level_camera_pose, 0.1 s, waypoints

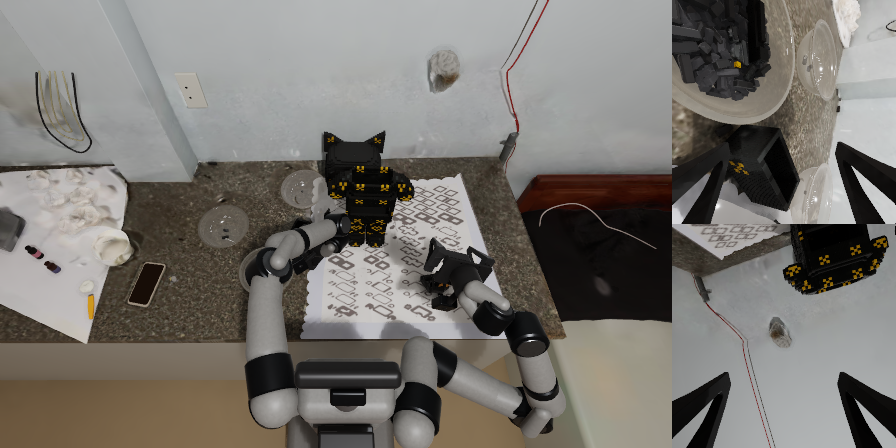R 259 715 399, -1 36 93, -96 -27 9, 88. L -134 1040 581, -79 52 33, -34 -82 46, 89. Camera 1140, 0 84 54, 100 0 0
R565679350499536593404473509088 L467760395421552533466418546089

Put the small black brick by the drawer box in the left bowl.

R565679350499536593404473509090 L468762395421551535470419551090
